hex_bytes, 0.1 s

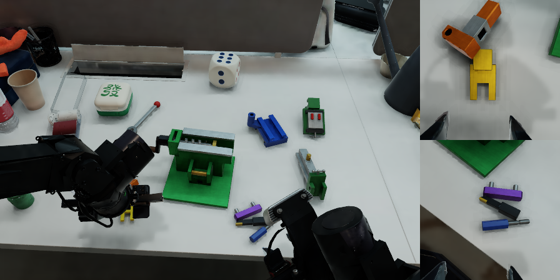R 118 519 239, -37 71 60, 85 0 53, 51. L -172 556 328, -6 94 33, 100 3 8, 50. Camera 616, 0 73 68, 100 0 0

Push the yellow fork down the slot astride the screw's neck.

8008008008008008006E07FB7FF8788008008006F0
